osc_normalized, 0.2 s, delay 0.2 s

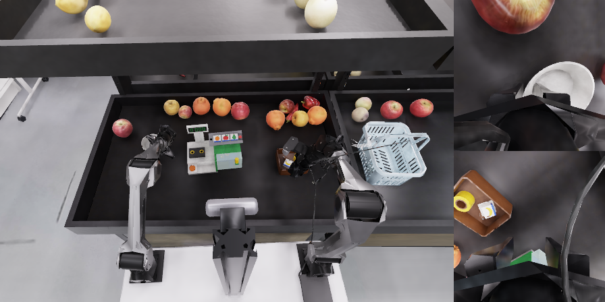R 321 -260 206, 20 26 -94, -78 62 1, 43. L 536 331 29, 25 39 -89, 50 73 47, 19. Camera -160 -4 1084, 54 0 -84, -3 -100 -2

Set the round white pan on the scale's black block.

[0.000, 0.000, 0.000, 0.000, 0.000, 0.000, -0.02, 0.003, 0.002, 0.008, -0.003, -0.008, -0.001, 0.56]
